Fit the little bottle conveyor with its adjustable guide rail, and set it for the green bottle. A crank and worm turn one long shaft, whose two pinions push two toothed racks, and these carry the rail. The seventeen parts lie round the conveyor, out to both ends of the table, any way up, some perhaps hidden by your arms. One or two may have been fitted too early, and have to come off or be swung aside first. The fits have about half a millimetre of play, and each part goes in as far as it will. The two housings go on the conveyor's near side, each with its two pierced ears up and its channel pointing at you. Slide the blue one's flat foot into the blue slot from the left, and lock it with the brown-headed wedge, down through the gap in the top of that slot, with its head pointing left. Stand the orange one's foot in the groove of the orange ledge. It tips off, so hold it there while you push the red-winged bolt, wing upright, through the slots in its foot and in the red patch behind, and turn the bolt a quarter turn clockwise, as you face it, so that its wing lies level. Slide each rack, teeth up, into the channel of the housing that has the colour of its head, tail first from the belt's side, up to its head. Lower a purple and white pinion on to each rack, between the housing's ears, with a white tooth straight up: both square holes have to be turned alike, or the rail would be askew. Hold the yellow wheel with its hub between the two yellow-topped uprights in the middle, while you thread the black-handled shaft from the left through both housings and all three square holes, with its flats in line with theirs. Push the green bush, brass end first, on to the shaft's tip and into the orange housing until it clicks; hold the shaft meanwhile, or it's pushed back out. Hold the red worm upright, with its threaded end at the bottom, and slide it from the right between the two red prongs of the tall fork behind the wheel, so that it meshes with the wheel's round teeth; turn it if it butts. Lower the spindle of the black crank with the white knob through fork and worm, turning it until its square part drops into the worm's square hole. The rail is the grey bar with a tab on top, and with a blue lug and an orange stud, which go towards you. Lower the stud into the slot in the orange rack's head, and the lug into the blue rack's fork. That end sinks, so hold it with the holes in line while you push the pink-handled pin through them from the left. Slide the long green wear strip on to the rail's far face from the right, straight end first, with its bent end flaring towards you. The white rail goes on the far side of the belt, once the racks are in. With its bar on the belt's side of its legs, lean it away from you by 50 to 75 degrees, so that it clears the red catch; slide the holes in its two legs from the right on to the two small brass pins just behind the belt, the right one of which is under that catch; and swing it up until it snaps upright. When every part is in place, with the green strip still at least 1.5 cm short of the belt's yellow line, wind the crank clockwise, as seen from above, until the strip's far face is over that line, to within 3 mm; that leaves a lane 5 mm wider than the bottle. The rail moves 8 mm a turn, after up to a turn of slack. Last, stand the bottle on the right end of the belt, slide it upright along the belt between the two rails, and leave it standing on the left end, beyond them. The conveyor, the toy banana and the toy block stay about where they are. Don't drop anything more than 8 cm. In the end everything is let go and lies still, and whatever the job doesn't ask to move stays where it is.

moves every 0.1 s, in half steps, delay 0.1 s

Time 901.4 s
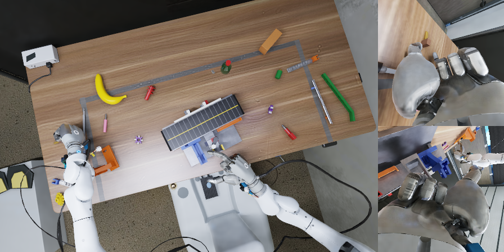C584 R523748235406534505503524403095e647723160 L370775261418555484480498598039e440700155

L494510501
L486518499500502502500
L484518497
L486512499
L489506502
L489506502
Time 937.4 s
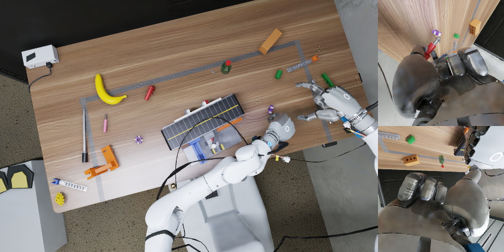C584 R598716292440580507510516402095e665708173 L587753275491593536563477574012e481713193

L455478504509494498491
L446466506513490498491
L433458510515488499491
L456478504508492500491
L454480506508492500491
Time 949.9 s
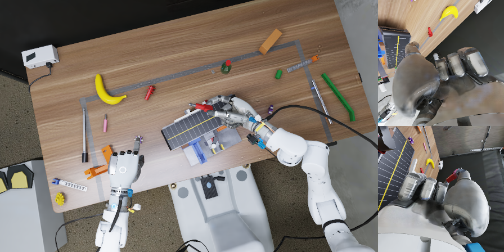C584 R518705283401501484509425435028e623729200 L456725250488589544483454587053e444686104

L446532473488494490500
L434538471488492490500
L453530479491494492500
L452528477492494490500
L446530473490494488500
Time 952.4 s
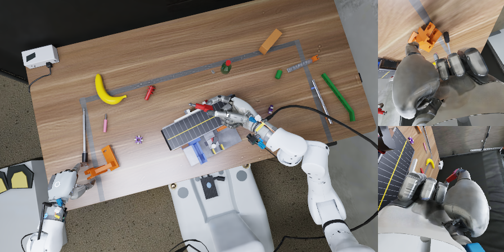C584 R518705283401501484509425435028e623729200 L403758226518598511456498590053e438685116

L496512501498500498500
L496512501
L493510503e504520509
L495504503e505520505
L499500504
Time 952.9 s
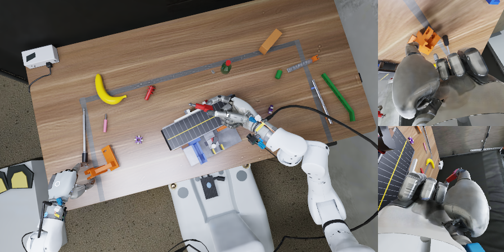C584 R518705283401501484509425435028e623729200 L402761225518598510456499590053e438687118

hold
hold
hold
L504514503
L506524503
L507524503
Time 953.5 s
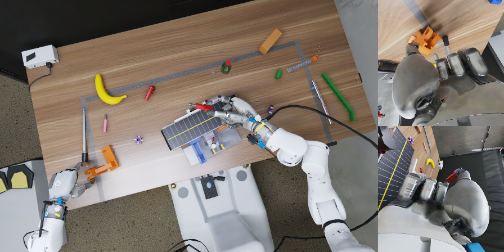C584 R518705283401501484509425435028e623729200 L403763226519598510456499590053e438689119

L503516507
L503512505
L501510504
L503512505
L504514503
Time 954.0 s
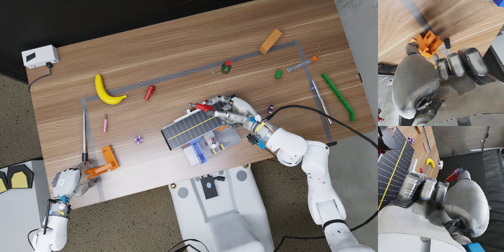C584 R518705283401501484509425435028e623729200 L403767226518598510456499590053e439691120

L504512503
L502508502
L502504502500500498460
L502500502500500498460
L500500502500500500469
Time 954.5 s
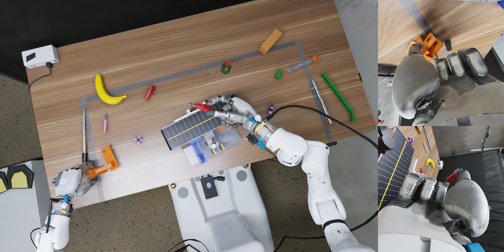C584 R518705283401501484509425435028e623729200 L403769227519598510455499590034e439692121

L502500500500500500469
L502500500500500500469
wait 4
L500500500500500500525
L500500500500500500525
L500500500500500500520
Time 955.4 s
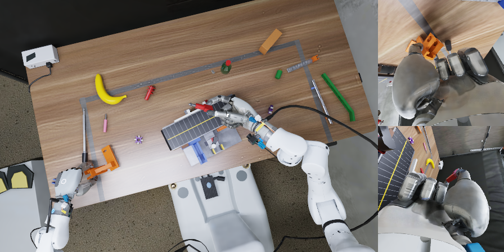C584 R518705283401501484509425435028e623729200 L404769227519598510455499590050e439692121

hold
hold
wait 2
L496484497
L494470497
L491462494
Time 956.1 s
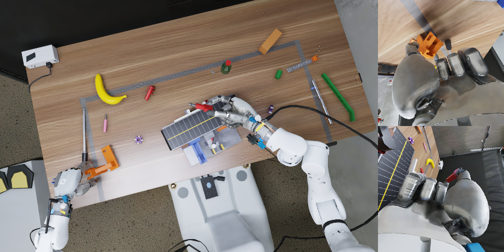C584 R518705283401501484509425435028e623729200 L403765227519598511455499589053e439691120

L493466493
L497482493
L501498496
L501504496
hold
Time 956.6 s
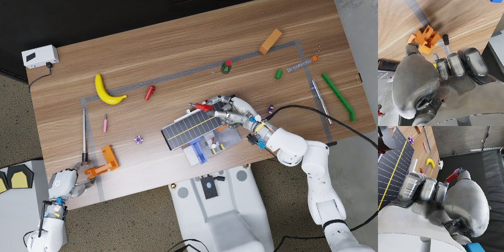C584 R518705283401501484509425435028e623729200 L402761226519598511455499589053e438688118

hold
L497488495
L491474494
L494478497
L500494498
L502502498
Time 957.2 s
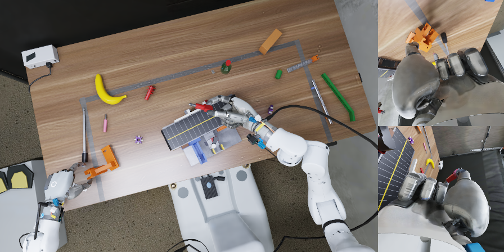C584 R518705283401501484509425435028e623729200 L401758225519598510455499589053e438687118

hold
hold
L504512501
L506522501
L504524503
L501516504
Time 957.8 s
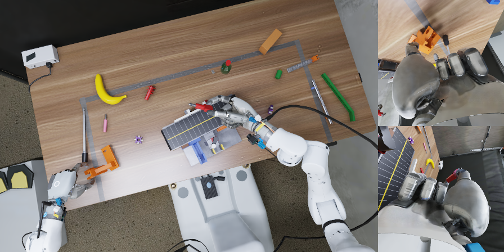C584 R518705283401501484509425435028e623729200 L402761225519598510456500590053e438688118

L501508506
L501508504
L501512504
L502514502
L501512504
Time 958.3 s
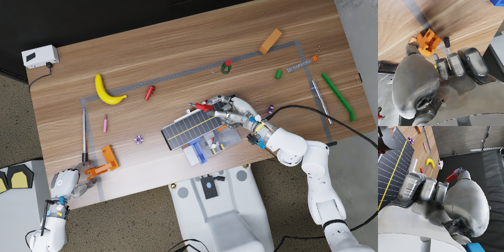C584 R518705283401501484509425435028e623729200 L403765226519598510456500590053e438689119

L499506504502498498460
L500502502502498498460
L498500502502500500470
L498500500500500500476
L498500500500500500476
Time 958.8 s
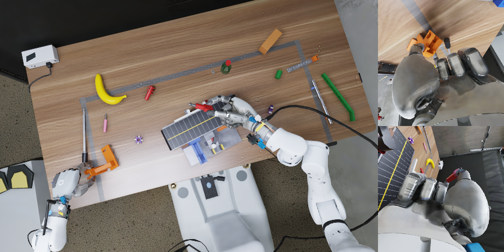C584 R518705283401501484509425435028e623729200 L403766226519598511455499589027e439690120

L498500500500500500476
L498500502
hold
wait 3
L504468499
L510438500
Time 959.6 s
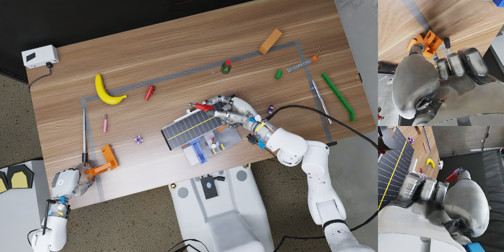C584 R518705283401501484509425435028e623729200 L403765226519598511455499589027e439690119

L537438497500498500490
L566468486496496501490
L584486477
L565498478496498497490
L558494483
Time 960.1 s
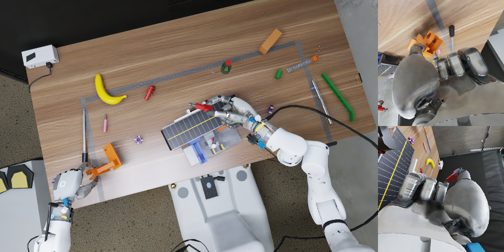C584 R518705283401501484509425435028e623729200 L412751227517598511453498588027e442687107

L566484486500494500490
L578476488500494500490
L561486489
L559494489500496498490
L565496490
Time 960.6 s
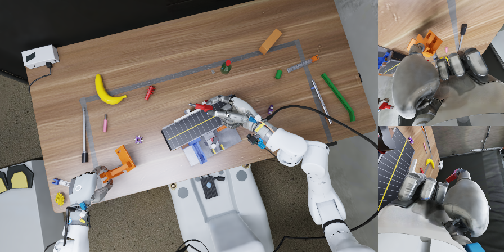C584 R518705283401501484509425435028e623729200 L426748225516598511449499586027e449688097

L581494489500496498490
L559498491
L559508491500496500490
L565516492500494502490
L581518491500494498490
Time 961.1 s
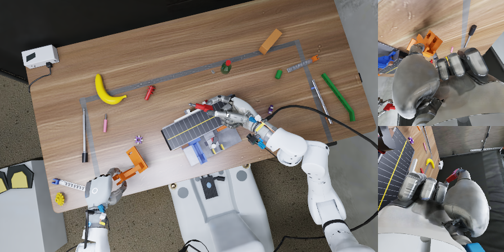C584 R518705283401501484509425435028e623729200 L442749223514598511445498583027e455690091

L558510493e526514483
L550514493500496500490
L547520497
L553518498502496498490
L542516496
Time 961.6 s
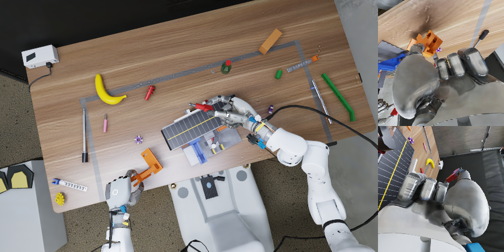C584 R518705283401501484509425435028e623729200 L454754221514598512442499582027e459692088

L531510498
L516512499
L506514501
L500516500
L500514502
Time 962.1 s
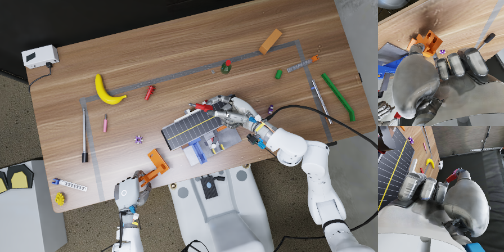C584 R518705283401501484509425435028e623729200 L460758221514598512441499581027e461693087

L500512502
L502512502
L500512502
L502508502
hold
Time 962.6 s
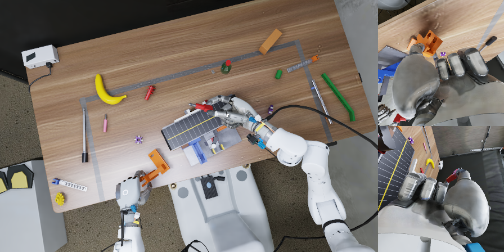C584 R518705283401501484509425435028e623729200 L460762220514598512441499581027e461694088

L499496504
L497496504
L500496502
hold
hold
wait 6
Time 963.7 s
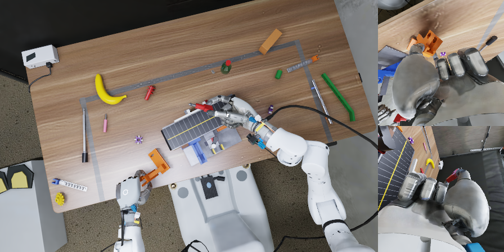C584 R518705283401501484509425435028e623729200 L460762221514598512441498581027e461694088

hold
L498508500500498502490
L498514500
L500516498
L498510500
L500512500
L500516502
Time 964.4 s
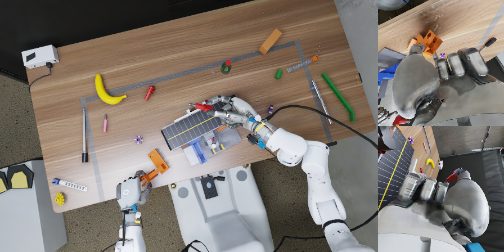C584 R518705283401501484509425435028e623729200 L460764221513598512440498580027e461695088

L500512502
L500506502
L500504500
L500504498
L500504498
L500504498
L500504498
L500504498
L500504498
L500504498
L500504498
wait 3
L500500500
L500498500
L500498500500500500524
L500498500500500500524
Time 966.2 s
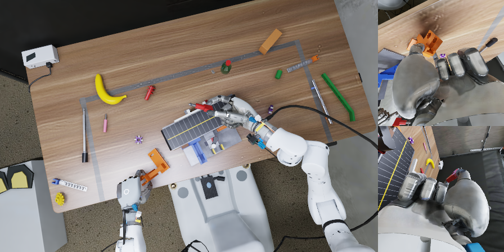C584 R518705283401501484509425435028e623729200 L460765221513598513441497580027e461695088

L500498500500500500521
L500496502
L500496502
L500496502
L500496502
L498482500
L496468497
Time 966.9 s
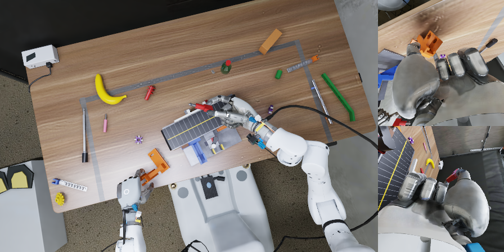C584 R518705283401501484509425435028e623729200 L459765221513598512441498580046e461695088

L495450495
L496442491
L497462493
L503488496
L503500496
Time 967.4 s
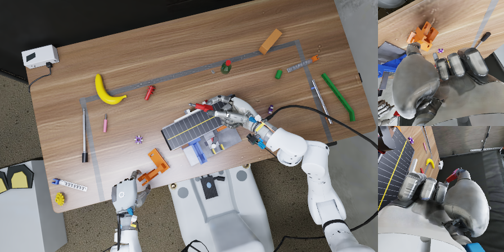C584 R518705283401501484509425435028e623729200 L458755220513598513441497580046e461692086

hold
hold
hold
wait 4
L498504500509500487500
L494508497519500475500
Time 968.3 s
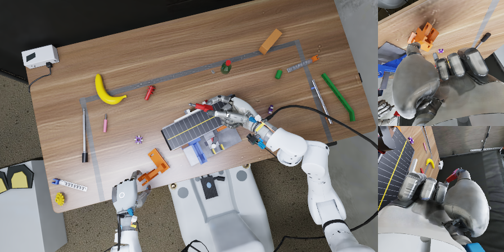C584 R518705283401501484509425435028e623729200 L459755220515598514441497581046e462692085

L481518490522496472500
L478522490520494469500
L479520492520496469500
L481518494522496472500
L482516497522498472505
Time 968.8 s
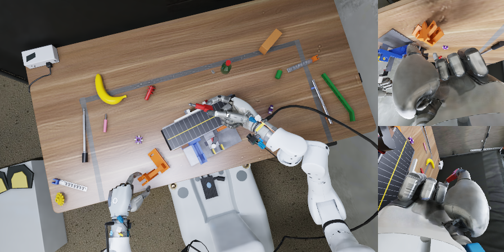C584 R518705283401501484509425435028e623729200 L458757219540586532441497580046e467696084

L484516497522498470505
L480514500522498470500
L482516501522498472500
L481514503522496472500
L481512504522496472500
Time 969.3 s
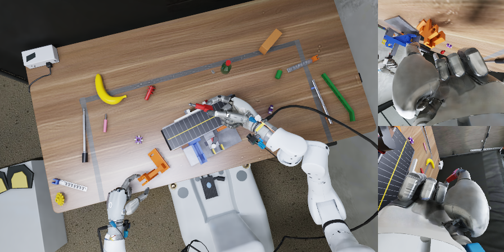C584 R518705283401501484509425435028e623729200 L456760217562562548440499580050e467705092

L481512504522498472500
L482512507524498472500
L482512507524498472505
L482512509524498470505
L483508513513498484500
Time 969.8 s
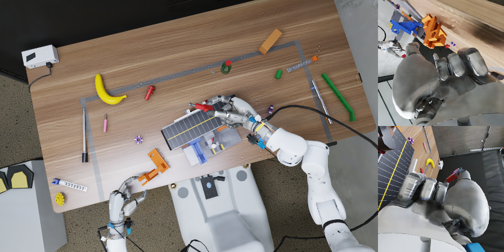C584 R518705283401501484509425435028e623729200 L455763215574535557439499579052e467716105

L488504518
L494494511
L497500504
hold
hold
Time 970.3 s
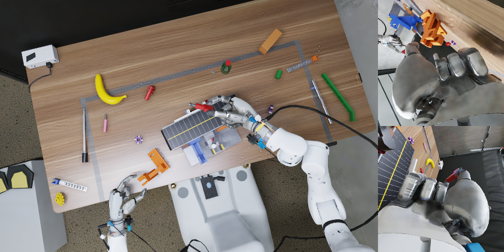C584 R518705283401501484509425435028e623729200 L453763217575530559438499579054e467720112

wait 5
L509504508
L516508513
L519506516
L513504515
L510502510500498500500
L508502510
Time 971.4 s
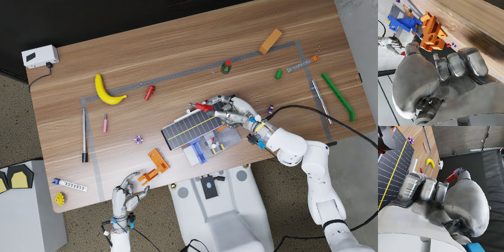C584 R518705283401501484509425435028e623729200 L456765220575531559438499579054e469721113

L511502506
L513504507
L511502508
L507500505500500498460
L502500502500500498460
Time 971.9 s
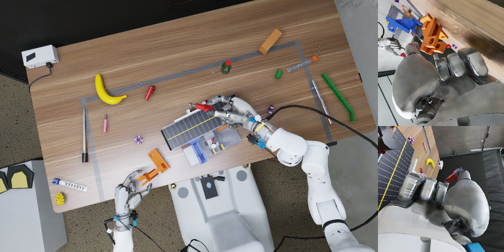C584 R518705283401501484509425435028e623729200 L458766221575531559438499579043e470721113

L502500500500500500470
L504502501500500500476
L502500500500500500476
L502500500500500500476
hold
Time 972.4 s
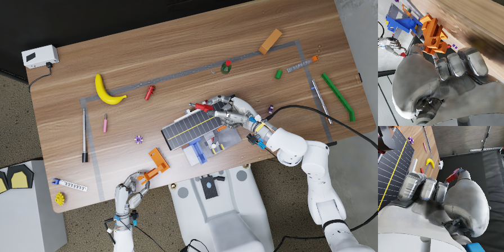C584 R518705283401501484509425435028e624729200 L458766221575531559438499579027e470721112

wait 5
R514524503510492492490 L505470497
R529550508519486483490 L509442496502502502490
R527550509513492484490 L508452491
R522552504511490484490 L532468484502514513490
R524554504518486483490e570462507 L550470481502522521490
R527550509515492485490 L539468487505518515490
